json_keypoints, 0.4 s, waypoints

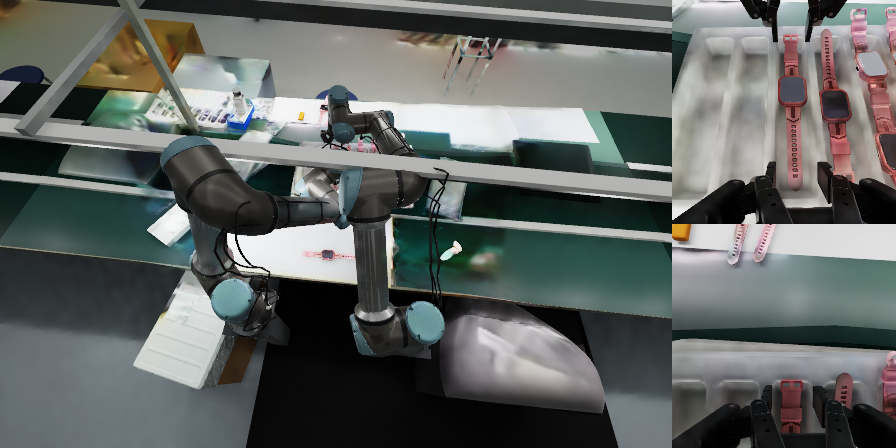R 757 53 82, 15 2 -99, 8 -100 0, 45. L 554 37 81, 40 4 -92, 8 -100 0, 46. Camera -159 -21 1058, 47 3 -88, 10 -99 2
{"right": {"points": [739.5, 51.4, 200.6, 754.4, 85.9, 82.0, 759.7, 20.7, 81.7]}, "left": {"points": [506.6, 32.7, 191.3, 557.1, 3.8, 81.3, 551.8, 69.9, 81.5]}}

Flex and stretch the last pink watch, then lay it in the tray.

{"right": {"points": [667.2, 5.1, 342.4, 689.0, 37.4, 224.2, 676.2, -27.5, 222.6]}, "left": {"points": [420.1, 69.6, 304.9, 449.0, 33.4, 189.4, 468.3, 96.3, 193.3]}}
